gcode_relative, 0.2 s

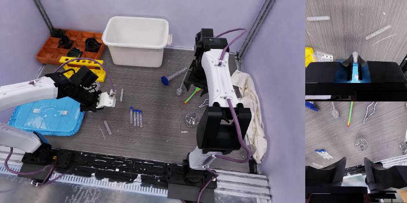R 293 -283 206, 25 -9 -96, -33 -94 0, 51. L 224 141 80, 17 -35 -92, -99 -7 -15, 11. Camera -171 -168 828, 53 7 -85, 13 -99 0

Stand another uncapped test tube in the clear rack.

T1 G91 G1 X0.0 Y0.0 Z0.0 A0.0 B0.0 C0.0 S50.2
T2 G91 G1 X11.5 Y18.9 Z4.9 A-5.6 B-0.2 C5.5 S0.0
